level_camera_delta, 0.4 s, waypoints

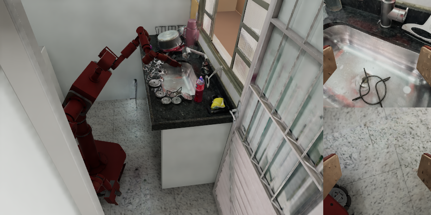R -320 1620 798, 30 95 -5, -17 0 -99, 74. L 127 971 1624, 68 56 48, 58 0 -82, 74. Base. Head 0 42. Camera 1161, 0 67 74, 100 0 0

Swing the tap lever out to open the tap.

R500500500500500500500 L500500500500500500500 B516488484 E500500
